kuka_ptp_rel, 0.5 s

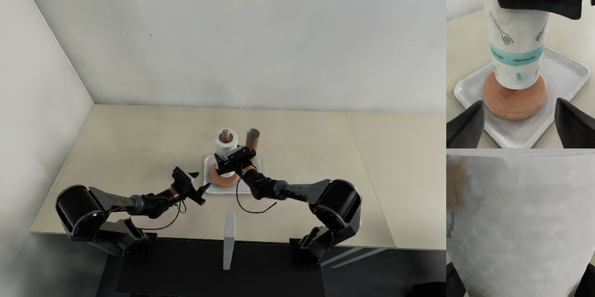R joints 54 92 -36 28 -37 -17, 315 -4 205, 80 54 -28, 56 -83 1, 81. L joints -44 78 -8 0 -40 -1, 223 89 140, 66 -61 -43, -68 -73 0, 60. Camera -184 -8 952, 57 2 -82, 4 -100 0

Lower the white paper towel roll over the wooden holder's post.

R: PTP_REL {A1 -0.32, A2 2.38, A3 1.17, A4 -2.02, A5 -3.18, A6 2.37}
R: GRIP(70.3)
L: PTP_REL {A1 -0.03, A2 0.24, A3 0.33, A4 0.53, A5 -0.62, A6 -0.33}
L: GRIP(60.3)
